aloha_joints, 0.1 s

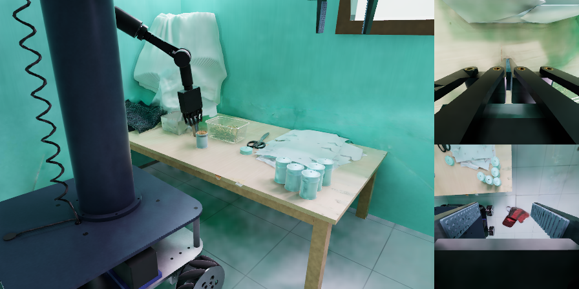R joints 14 -8 -114 94 102 16, 316 -492 444, 3 2 -100, 2 -100 -1, 84. L joints 38 97 -25 -60 52 -131, 519 190 16, 16 0 -99, 99 -4 16, 0. Camera -319 -758 452, 67 65 -36, 70 -72 0
[0.655, 1.695, -0.440, -1.050, 0.902, -2.280, 0.00, 0.247, -0.145, -1.996, 1.646, 1.774, 0.281, 1.00]

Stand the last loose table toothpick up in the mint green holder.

[0.649, 1.697, -0.438, -1.086, 0.935, -2.258, 0.00, 0.247, -0.145, -1.996, 1.646, 1.774, 0.281, 1.00]
